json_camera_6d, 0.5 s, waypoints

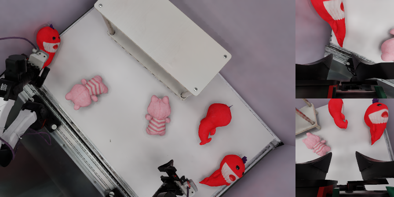R 128 304 1003, 63 -52 57, 56 82 12, 84. L -512 -118 1069, 1 -44 90, 84 50 23, 72. Camera 1191, 0 -6 -100
{"right": {"position": [0.128, 0.304, 1.003], "rotation": [0.530, -0.246, -0.811, 0.563, 0.818, 0.120], "gripper": 0.084}, "left": {"position": [-0.512, -0.118, 1.069], "rotation": [0.550, -0.746, -0.376, 0.835, 0.497, 0.234], "gripper": 0.072}}

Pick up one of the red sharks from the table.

{"right": {"position": [0.128, 0.304, 1.003], "rotation": [0.530, -0.246, -0.811, 0.563, 0.818, 0.120], "gripper": 0.084}, "left": {"position": [-0.526, -0.169, 1.168], "rotation": [0.566, -0.742, -0.360, 0.824, 0.499, 0.268], "gripper": 0.071}}
